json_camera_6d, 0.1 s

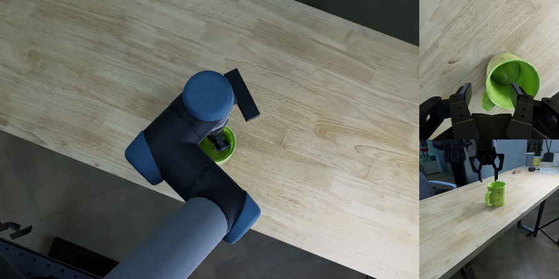R -3 -31 1179, -1 13 99, 44 89 -11, 52. Camera 1294, 0 -12 -99
{"arm": {"position": [-0.003, -0.031, 1.179], "rotation": [0.897, -0.437, 0.064, 0.441, 0.890, -0.112], "gripper": 0.052}}

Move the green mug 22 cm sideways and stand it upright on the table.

{"arm": {"position": [-0.004, -0.026, 1.216], "rotation": [0.897, -0.437, 0.060, 0.441, 0.890, -0.116], "gripper": 0.047}}
